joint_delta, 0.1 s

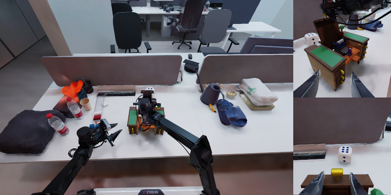R joints 42 120 105 -3 43 13, 523 10 260, 97 -3 -25, -4 -100 -1, 38. L joints 5 69 32 23 55 15, 333 186 203, 61 -78 -15, -79 -61 -2, 48. Camera -57 29 865, 69 -2 -72, -2 -100 1

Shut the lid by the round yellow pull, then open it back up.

R494512509505490492499 L500500500500500500501
